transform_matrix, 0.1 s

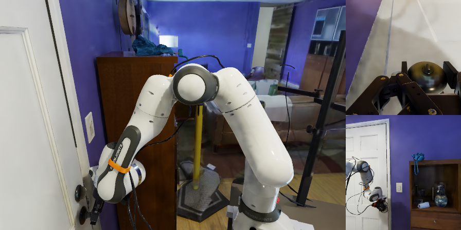R -126 604 -591, -15 30 -94, -93 -37 3, 53. Camera -618 113 102, 88 29 -37, 31 -95 0
matrix: 0.335 -0.930 -0.151 -0.126 -0.880 -0.366 0.302 0.604 -0.336 0.031 -0.941 -0.591; gripper: 0.053

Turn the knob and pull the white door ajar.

matrix: 0.287 -0.907 -0.308 -0.126 -0.897 -0.367 0.247 0.610 -0.337 0.206 -0.919 -0.589; gripper: 0.012
